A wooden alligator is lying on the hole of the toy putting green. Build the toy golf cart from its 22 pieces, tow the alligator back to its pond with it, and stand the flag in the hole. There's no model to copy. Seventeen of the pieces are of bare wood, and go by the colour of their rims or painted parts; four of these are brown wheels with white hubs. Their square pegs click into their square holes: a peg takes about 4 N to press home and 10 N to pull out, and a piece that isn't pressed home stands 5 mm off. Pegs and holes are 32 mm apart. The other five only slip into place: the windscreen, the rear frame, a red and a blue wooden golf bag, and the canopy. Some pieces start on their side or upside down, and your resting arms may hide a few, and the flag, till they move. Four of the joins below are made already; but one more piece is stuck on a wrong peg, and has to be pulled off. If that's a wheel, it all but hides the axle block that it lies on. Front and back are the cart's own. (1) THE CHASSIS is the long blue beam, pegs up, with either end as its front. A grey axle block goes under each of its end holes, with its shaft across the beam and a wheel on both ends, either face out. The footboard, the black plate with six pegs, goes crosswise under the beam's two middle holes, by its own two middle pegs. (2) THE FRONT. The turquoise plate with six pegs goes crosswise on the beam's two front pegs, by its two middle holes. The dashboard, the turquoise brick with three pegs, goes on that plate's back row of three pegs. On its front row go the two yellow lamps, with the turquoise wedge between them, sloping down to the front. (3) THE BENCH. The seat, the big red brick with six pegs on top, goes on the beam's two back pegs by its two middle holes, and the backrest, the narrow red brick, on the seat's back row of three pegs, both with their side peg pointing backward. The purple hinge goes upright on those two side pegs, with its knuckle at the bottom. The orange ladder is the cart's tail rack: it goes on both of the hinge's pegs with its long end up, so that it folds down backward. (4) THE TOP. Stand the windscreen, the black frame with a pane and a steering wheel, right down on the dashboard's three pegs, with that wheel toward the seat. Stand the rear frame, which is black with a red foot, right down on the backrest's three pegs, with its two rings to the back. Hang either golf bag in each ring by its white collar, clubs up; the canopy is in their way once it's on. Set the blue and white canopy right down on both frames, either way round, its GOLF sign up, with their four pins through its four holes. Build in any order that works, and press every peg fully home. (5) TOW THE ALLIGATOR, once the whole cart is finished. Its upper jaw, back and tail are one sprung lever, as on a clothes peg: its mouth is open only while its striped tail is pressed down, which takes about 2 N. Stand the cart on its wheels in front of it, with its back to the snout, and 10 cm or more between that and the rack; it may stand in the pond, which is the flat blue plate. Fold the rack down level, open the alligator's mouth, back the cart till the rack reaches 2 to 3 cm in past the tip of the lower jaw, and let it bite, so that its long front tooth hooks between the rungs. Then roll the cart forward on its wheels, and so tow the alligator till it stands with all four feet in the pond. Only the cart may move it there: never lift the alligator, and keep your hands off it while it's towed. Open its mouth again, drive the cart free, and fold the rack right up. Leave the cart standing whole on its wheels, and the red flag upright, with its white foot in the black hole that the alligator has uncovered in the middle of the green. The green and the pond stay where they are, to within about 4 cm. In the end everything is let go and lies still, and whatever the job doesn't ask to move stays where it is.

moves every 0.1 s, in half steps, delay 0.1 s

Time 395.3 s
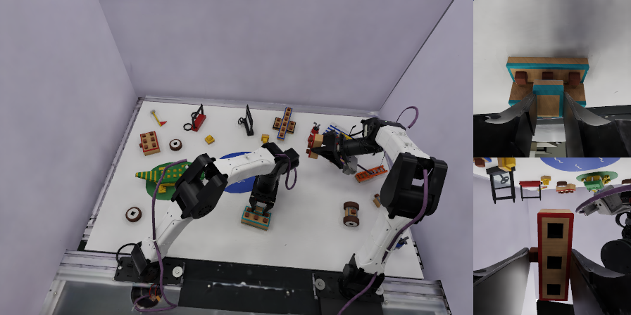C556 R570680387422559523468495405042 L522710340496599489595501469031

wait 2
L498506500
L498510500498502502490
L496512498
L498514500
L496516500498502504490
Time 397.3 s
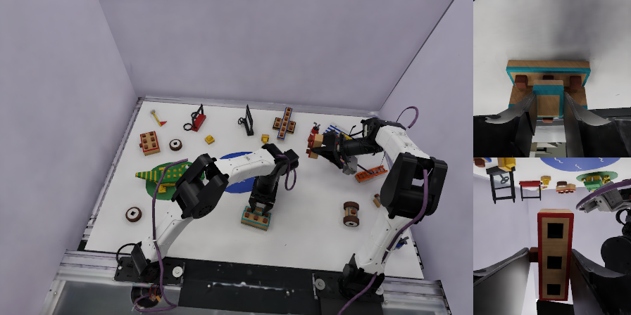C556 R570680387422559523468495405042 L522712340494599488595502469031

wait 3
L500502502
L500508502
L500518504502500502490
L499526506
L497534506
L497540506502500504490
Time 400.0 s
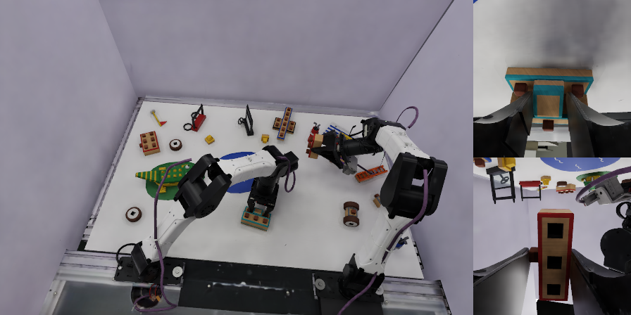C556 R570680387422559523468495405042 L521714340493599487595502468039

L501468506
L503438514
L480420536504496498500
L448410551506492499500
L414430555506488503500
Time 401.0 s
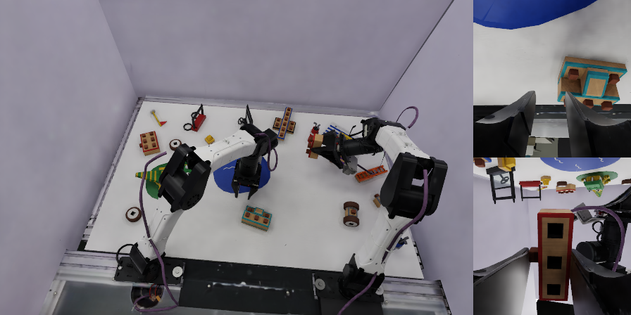C556 R570680387422559523468495405042 L505703353494599489598504480039

L415466562518490498500
L419464566521490496500
L421464566521492496500
L443468548519496496500
L443470546519496496500
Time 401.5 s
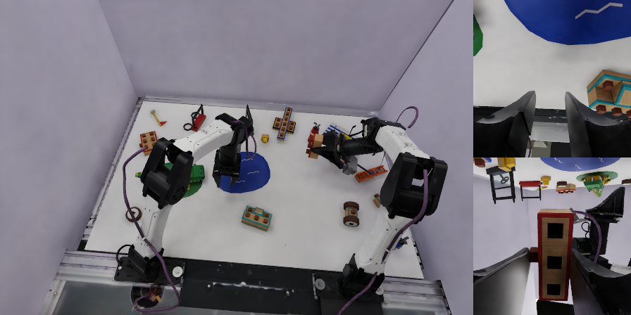C556 R570680387422559523468495405042 L491701362494600492599505488039

L439470548518494498500
L426470557520492498500
L438470550518492498500
L435470549518492498500
L436470550518494498500
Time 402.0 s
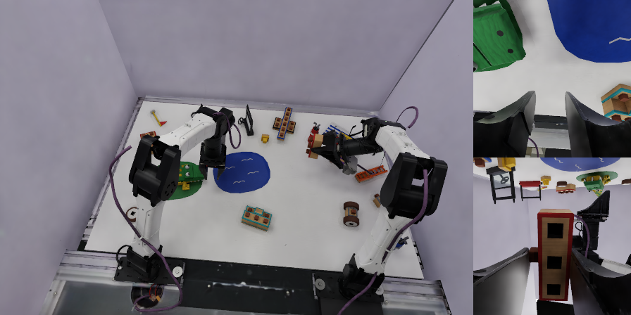C556 R570680387422559523468495405042 L478701370495600497600505496039

L426472557520492498500
L415472562522490500500
L409472565522490500500
L413472563522490500500
L415472564522492500500
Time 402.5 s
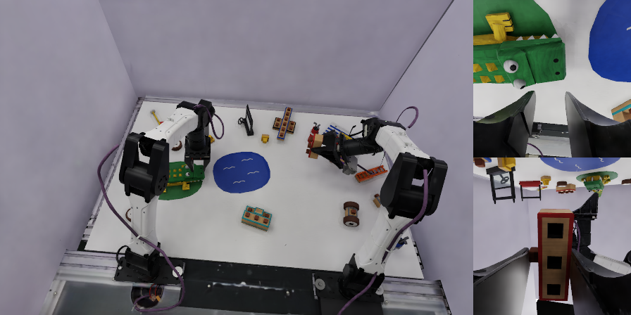C556 R570680387422559523468495405042 L464701379496600501600504504039

L417472566522492500500
L416474570524492502500
L442472558522494502500
L443478560520494502500
L439484564520494502500
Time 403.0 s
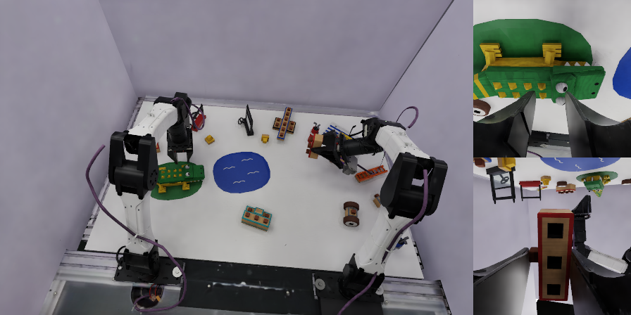C556 R570680387422559523468495405042 L450700386496600507599503512039

L424488571520492502500
L412494575520488502500
L410494575518488502500
L416494576520490502500
L418494576520490502500
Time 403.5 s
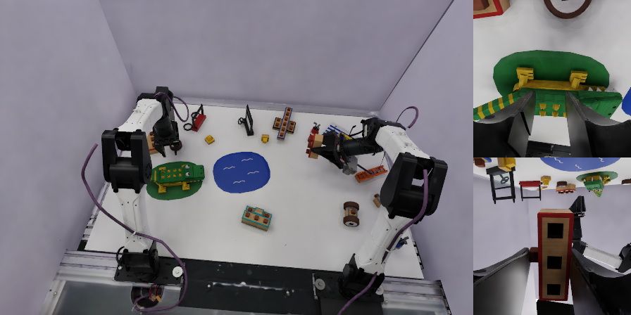C556 R570680387422559523468495405042 L436701396495599512598503520039

L418494572520490502500
L422494570518490502500
L440492556516494502500
L451492549516496502500
L459494542514496501500
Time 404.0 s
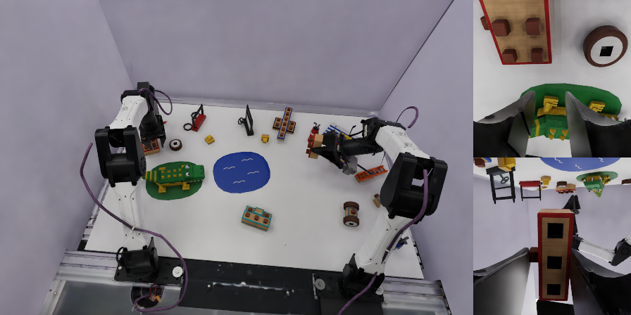C556 R570680387422559523468495405042 L423704405493598516596502528039

L461492544514496501500
L461492544514496501500
L464492538514496501500
L470490535514498501500
L474488534514498501500
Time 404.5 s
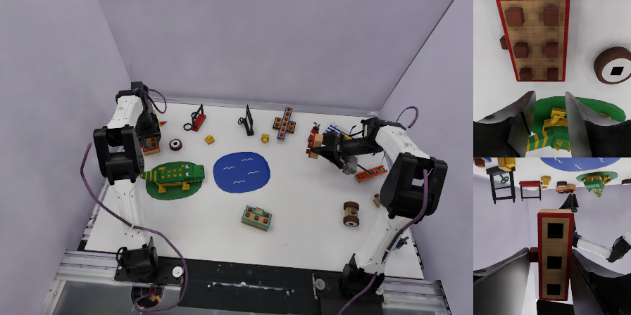C556 R570680387422559523468495405042 L418706408493598517595502530039

L474486536514498501500
L474486536514498501500
L472486533514498501500
L477486530512498501500
L483484526512500501500
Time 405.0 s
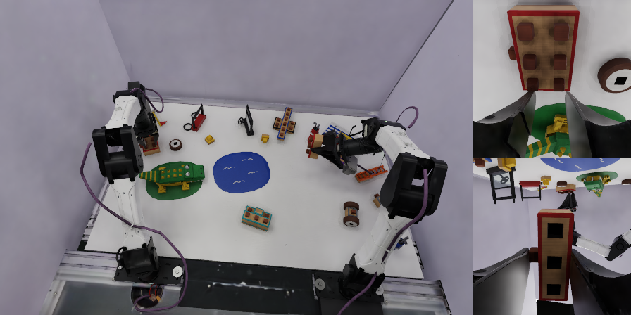C556 R570680387422559523468495405042 L415707410492598519595501532039

L487482525512500501500
L490482521512500501500
L490482521510500503500
L490482521510500503500
L490482519510500503500
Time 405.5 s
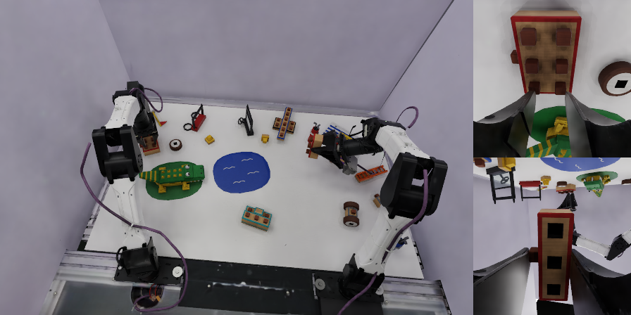C556 R570680387422559523468495405042 L415707411492598520595501532039

L491486513508500501500
L493492507
L496494504
L500494502
L502494502
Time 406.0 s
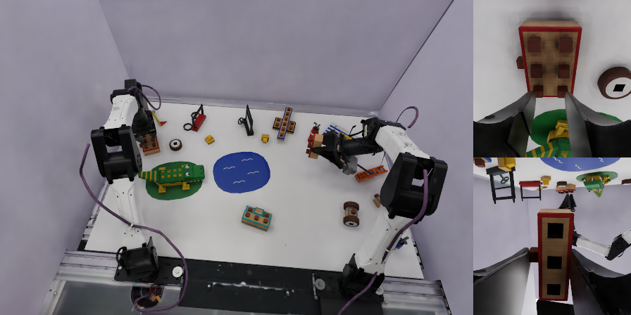C556 R570680387422559523468495405042 L413706413492597523595501532039

L502494502
L504494500
L502496500
L502496500
L502496500
L502496500
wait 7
L500496500500500500540
L500498500500500500540
L500498498500500500534
L500500496498500500507
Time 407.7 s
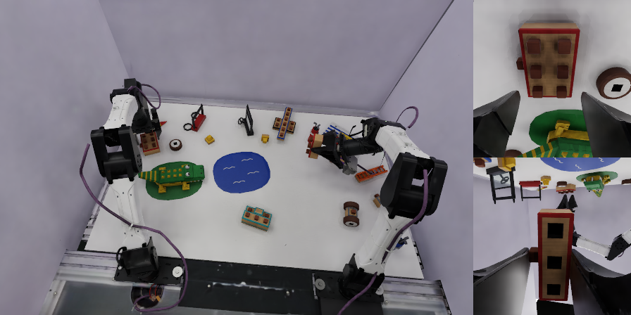C556 R570680387422559523468495405042 L413705414492597524595500532079

L500500496
L500502496
L500502496
hold
L500502496
hold
L503518494
L503534494
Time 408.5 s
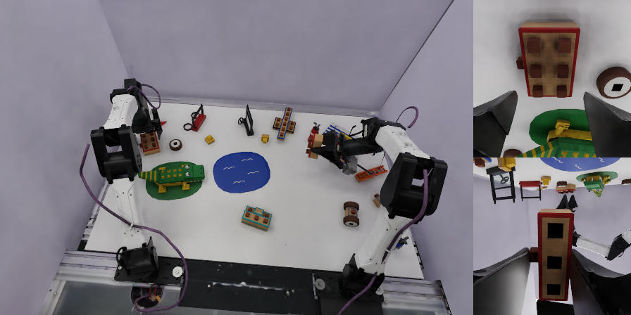C556 R570680387422559523468495405042 L413705413492597524595500532083

L503544492
L502540496
L500530504
L499524510508498503500
L497528506506498503500
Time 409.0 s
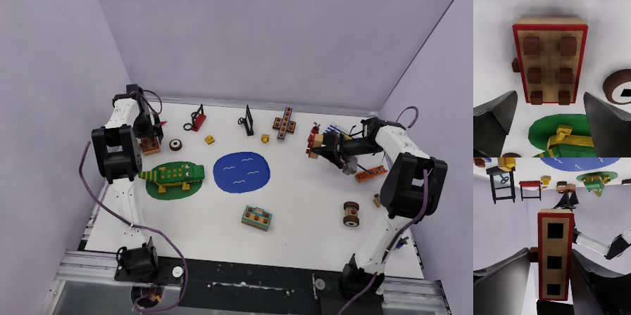C556 R570680387422559523468495405042 L414711412492597522595501532083

L500528504
L497522506506498501500
L497522506506498501500
L498522504
L498516504
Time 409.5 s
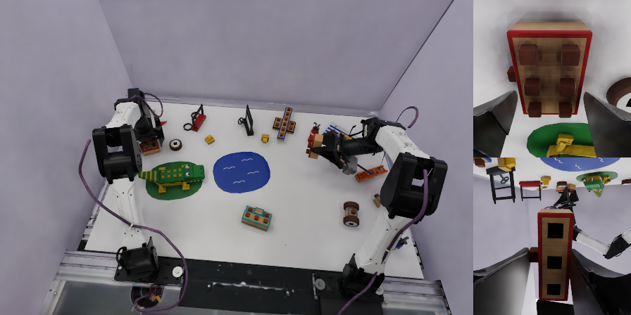C556 R570680387422559523468495405042 L414715411492597522595500532083

L500510504
L500510502
L500510500
L498510500
L498506500
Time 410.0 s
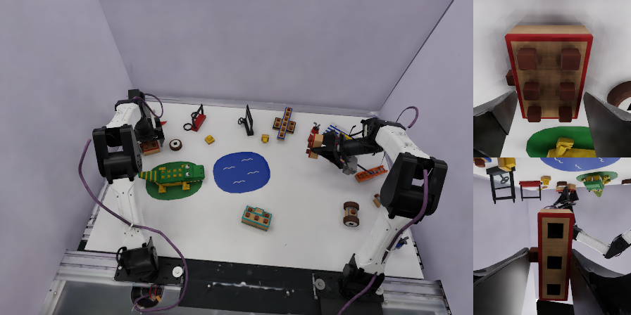C556 R570680387422559523468495405042 L414716412492597523595500532083

hold
hold
L500496502
L500496500
hold
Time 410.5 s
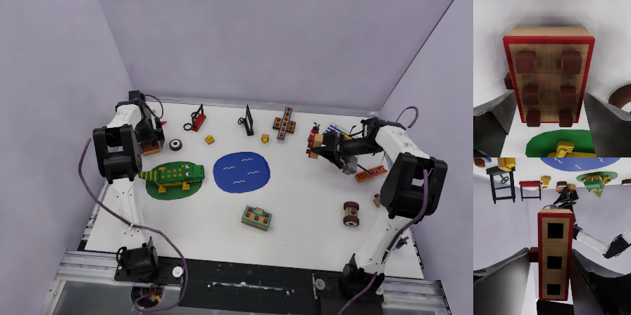C556 R570680387422559523468495405042 L414717412492597524595500532083

hold
hold
hold
hold
hold
L500500500500500500460
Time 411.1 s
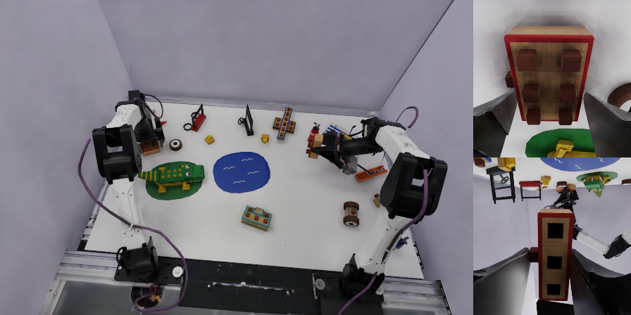C556 R570680387422559523468495405042 L414717412492597524595500532083

L500500500500500500460
L500500500500500500460
L500500500500500500460
L500500500500500500460
L500500500500500500460
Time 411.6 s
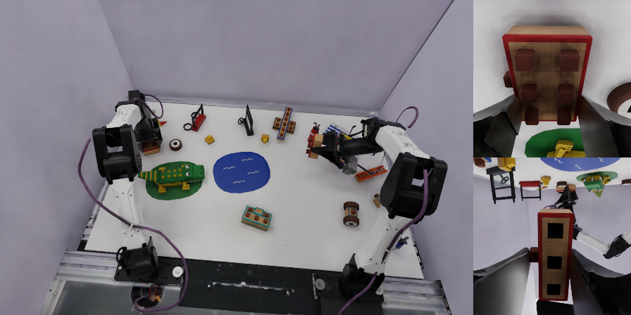C556 R570680387422559523468495405042 L414717412492597524595500532063

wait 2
L502464496
L507428491
L528400463
L548380443
L562392430
L568422423
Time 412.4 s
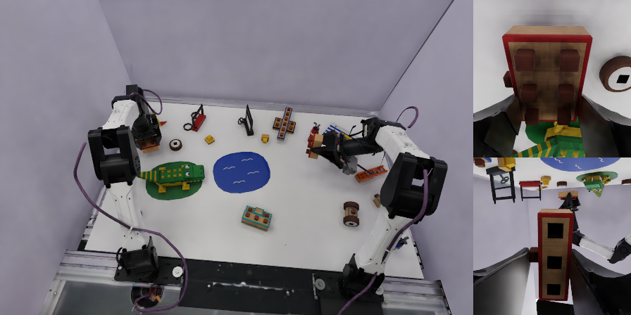C556 R570680387422559523468495405042 L419701406492596526595499532063

L562458424
L538492444490498501490
L534498441490498501490
L538492440494498503490
L548484429
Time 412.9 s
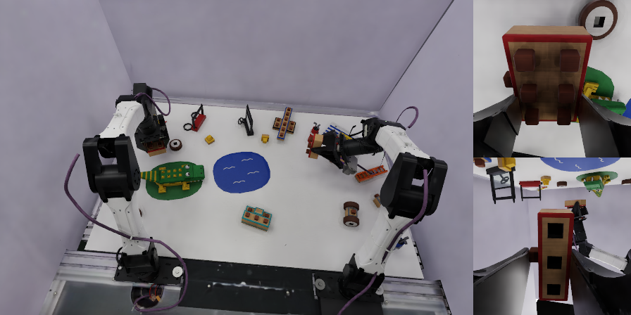C556 R570680387422559523468495405042 L428695393493597524595499532063

L541478452
L541480456
L540490448
L548500429494496503490
L537498450
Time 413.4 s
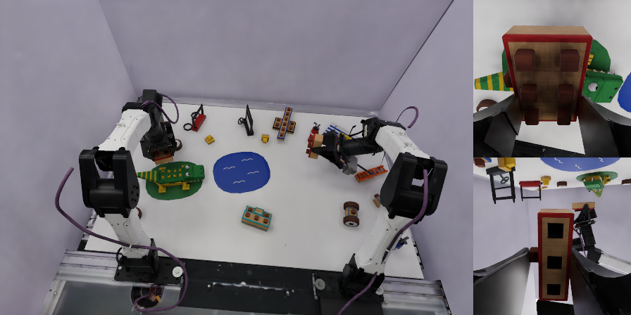C556 R570680387422559523468495405042 L438691382493597525595499531063

L539496450
L538502446
L548508429496496504490
L538506448
L539506450
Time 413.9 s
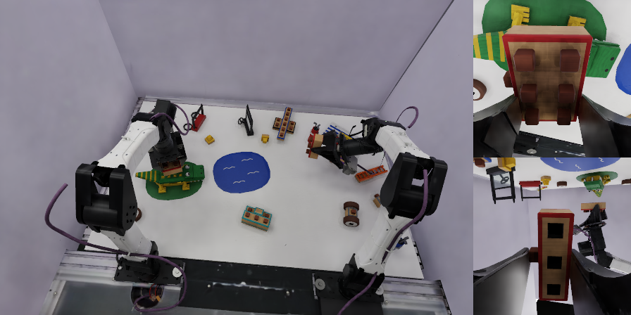C556 R570680387422559523468495405042 L448690370494596526596498529063

L536512447496496504490
L545518432494496503490
L535514449496498504490
L535514449498496504490
L534520447497494506490
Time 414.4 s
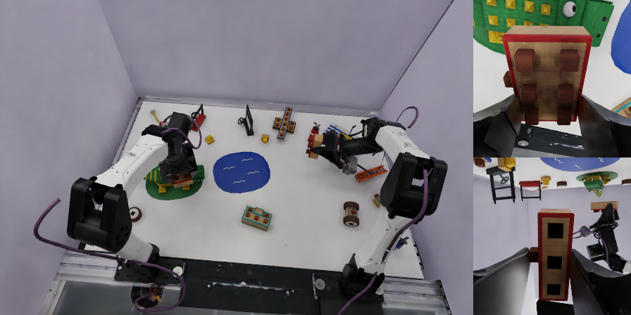C556 R570680387422559523468495405042 L457690360495596526596497528063

L543528434495494506490
L535522451495496506490
L535524455497492506490
L533528453497492506490
L539538438497492508490
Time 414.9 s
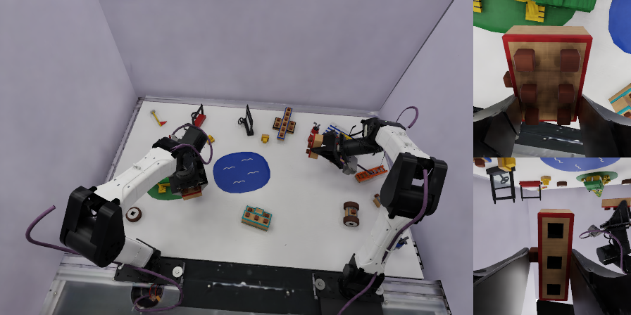C556 R570680387422559523468495405042 L465694349494597525596498529063

L533528455499494506490
L532534463502492504490
L532540467502490504490
L532548459501492506490
L532542465502494504490
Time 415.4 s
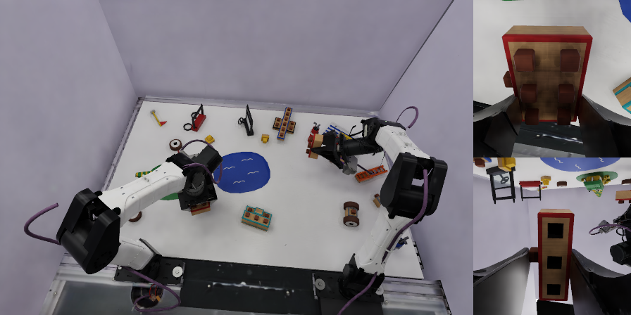C556 R570680387422559523468495405042 L473700337494597523596499528063

L520542484504494504490
L508544497504492504490
L504546502503494506490
L502544502501496508490
L502540504501498508490
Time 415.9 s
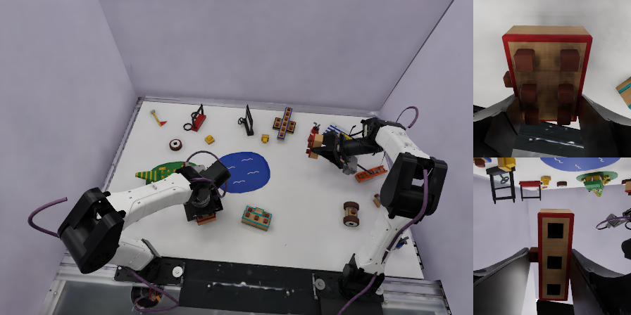C556 R570680387422559523468495405042 L476706334496597524595497531063

L500538504499498510490
L498536502499500510490
L498536500499500510490
L496536498499500510490
L496532500499500510490
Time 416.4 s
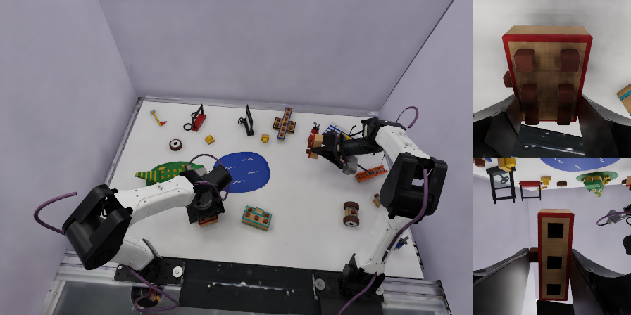C556 R570680387422559523468495405042 L477710334496597525595496531063

L494526501499500510490
L494522501499500510490
L492520501499500510490
L490518499499500512490
L488518499497500512490
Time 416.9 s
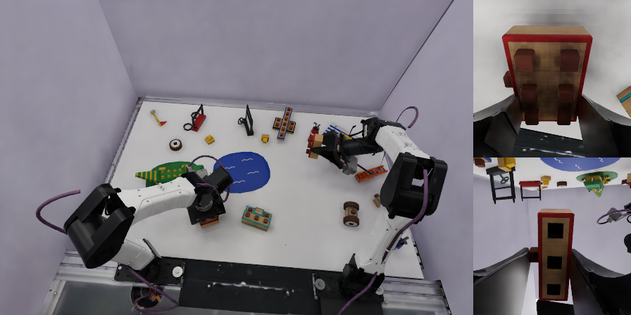C556 R570680387422559523468495405042 L478711334497597525595495531063

L488518499497500512490
L490516499497500510490
L494508501499500506490
L496502502
hold
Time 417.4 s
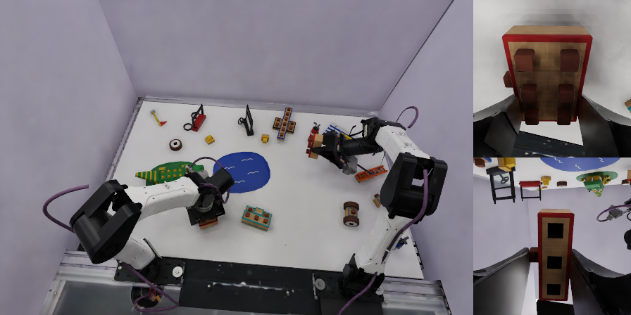C556 R570680387422559523468495405042 L477713334492597524595500531063

hold
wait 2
L502506500
L502512500
L502512498
L500518498
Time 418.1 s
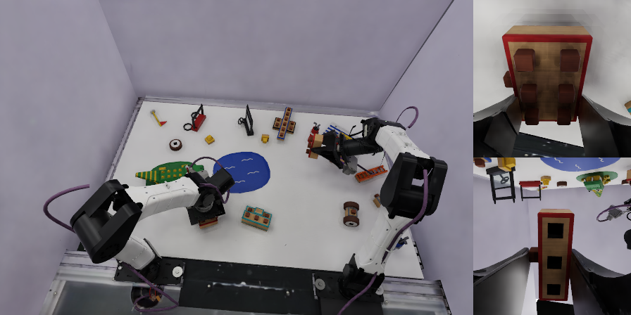C556 R570680387422559523468495405042 L477714334492597524595500531063

L502518498
L502514500
L502510500
L502504502
hold
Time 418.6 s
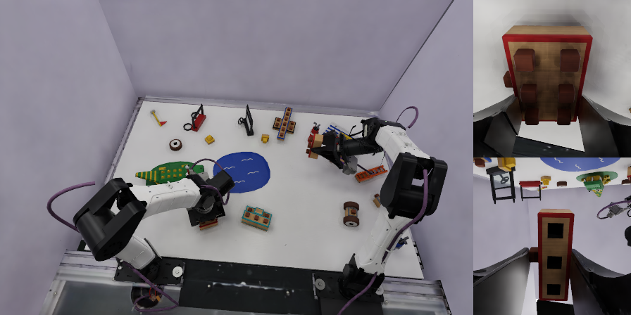C556 R570680387422559523468495405042 L477716334492597524595500531063

hold
hold
hold
R473504487502490502490 L500502498498500500523
R446508474504480504490 L500502498498500500523
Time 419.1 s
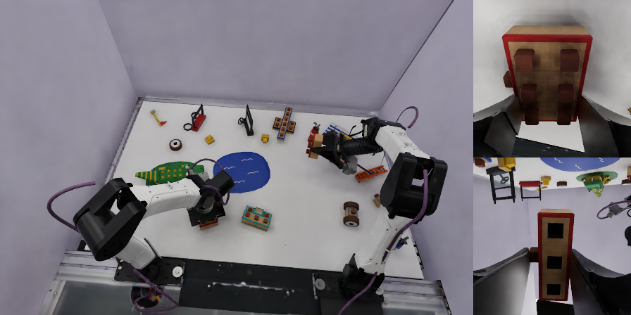C556 R570680387422559523468495405042 L477716334492597525595500531064

R422514462505470507490 L500502500498500500522
R433512465503474506490
R433508465505474509490
R433508463505474511490
R422512456503470510490
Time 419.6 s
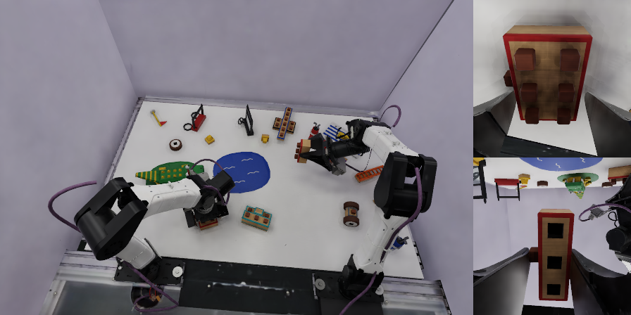C556 R557682382419558512484497401042 L477717334492597524595500531085

R433510463503474510490
R433510465503474512490 L502478500
R435514465503474512490 L502456500
R424518458501470512490 L502436502
R435514463501474510490 L504438502
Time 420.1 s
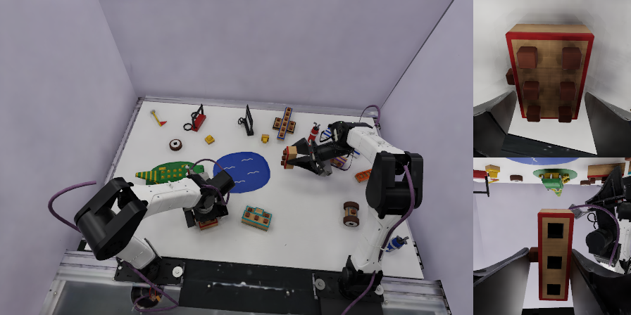C556 R543684375417555498502499400042 L477714334491597524595501531085

R462508476501484510490 L506432505510510501500
R489502491499494508490 L506432505517520506500
R500500496499498508490 L511436511527530511500
R502502496497500506490 L518438520535536512500
R502502498497500506490 L516448524539538514500
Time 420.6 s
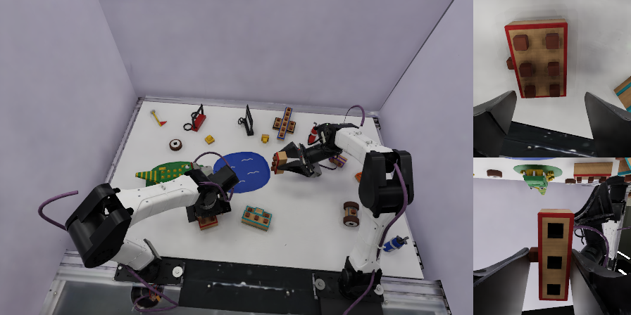C556 R537684372416554493509501400042 L480705335493594533598500521085

R502502498497500506490 L515452530543538517500
R502502498497500506490 L521450534545538515500
R502502498 L526450539547538513500
L528450541549538511500
L528450541549538509500
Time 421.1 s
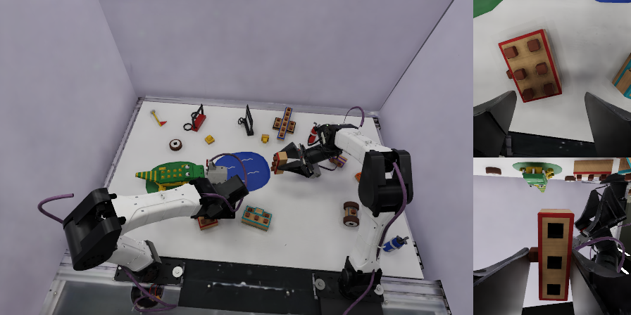C556 R538685372415551492509500400042 L484701337495585552600508496085

L526452541549538509500
L524456539549538511500
L524458537549538511500
L529456535549538511500
L530454535549538509500
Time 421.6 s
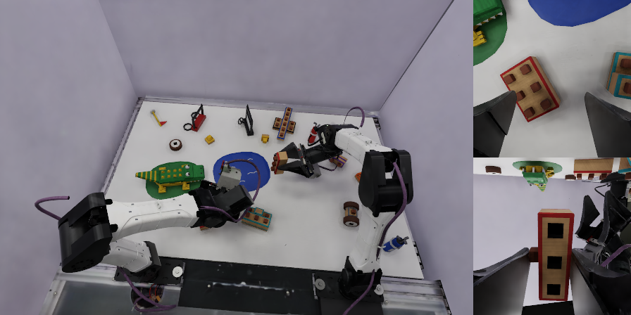C556 R538685372414551492509501400042 L488697341505571570595519474085

L532452538550538507500
L534450538550538507500
L536448536550538507500
L541446534550538505500
L543444533550538503500
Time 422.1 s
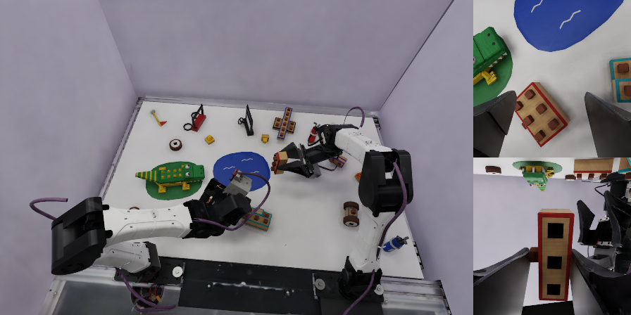C556 R538685372414551492509501400042 L492694345519555581583535457085

L543444531550538503500
L545440529550540501500
L547438527550540501500
L550436525548542499500
L552436525546544499500
